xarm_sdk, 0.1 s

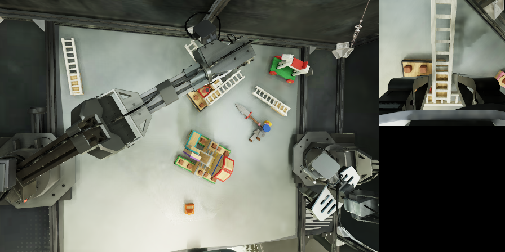R -37 -270 194, -1 1 -100, -64 77 1, 36. L 285 -28 68, 0 -2 -100, 64 -77 2, 31. Camera 144 198 711, -3 -24 -97, 1 -97 24
right.set_servo_cartesian([-36.9, -270.0, 194.2, 179.3, -0.3, -139.9])
right.set_gripper_position(559)
left.set_servo_cartesian([284.6, -27.6, 68.5, 179.1, 0.4, 39.6])
left.set_gripper_position(489)

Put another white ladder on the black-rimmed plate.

right.set_servo_cartesian([-36.6, -270.1, 194.3, 179.4, -0.3, -140.0])
right.set_gripper_position(552)
left.set_servo_cartesian([283.4, -26.7, 59.3, 179.3, 0.5, 39.6])
left.set_gripper_position(0)
